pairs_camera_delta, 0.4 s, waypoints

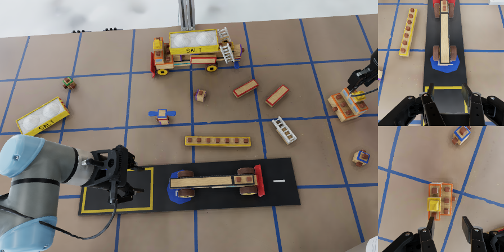R 526 -126 751, 6 39 92, -94 33 -9, 50. L -136 149 670, 53 32 79, 4 92 -39, 54. Camera 807, -6 -39 -92

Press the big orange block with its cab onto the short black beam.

R: position x=+32 y=+2 z=-3 rotation rx=+0.2 ry=+1.3 rz=+3.2 grip=+1 | L: position x=+0 y=+0 z=+0 grip=+1
